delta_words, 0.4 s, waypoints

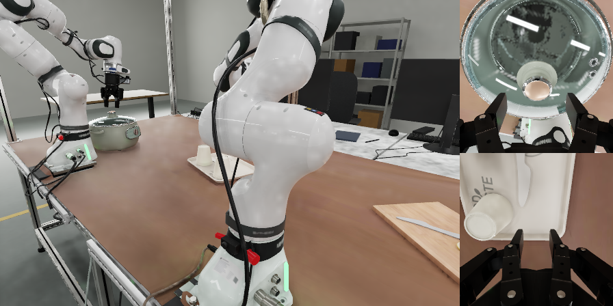R 46 339 1105, 1 100 -2, 84 0 54, 38. L -636 245 1474, -8 98 -20, 92 -1 -39, 70. Camera 469, 0 33 95, 100 0 0

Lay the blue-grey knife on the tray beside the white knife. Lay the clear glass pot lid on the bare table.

R right 124 up 3 near 106 tipaway 1 ccw 4 tipleft 1 close 1 L right 0
